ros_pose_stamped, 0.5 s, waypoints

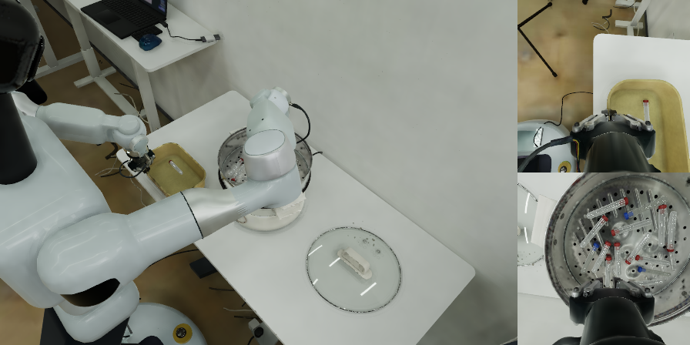R 648 -26 183, 28 4 -96, -15 99 0, 22. L 335 350 48, 14 27 -95, 99 -1 14, 4. Camera 6 -626 1153, 43 49 -76, 75 -67 0
right_pose: {position: {x: 0.6475, y: -0.0260, z: 0.1827}, orientation: {x: -0.073, y: 0.987, z: 0.012, w: 0.142}}
right_gripper: {position: 0.0222}
left_pose: {position: {x: 0.3351, y: 0.3502, z: 0.0477}, orientation: {x: -0.697, y: -0.701, z: -0.145, w: 0.044}}
left_gripper: {position: 0.0036}

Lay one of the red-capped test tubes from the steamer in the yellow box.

right_pose: {position: {x: 0.6513, y: -0.0250, z: 0.1535}, orientation: {x: -0.069, y: 0.988, z: 0.011, w: 0.140}}
right_gripper: {position: 0.0137}
left_pose: {position: {x: 0.3352, y: 0.3504, z: 0.0478}, orientation: {x: -0.697, y: -0.701, z: -0.145, w: 0.045}}
left_gripper: {position: 0.0000}
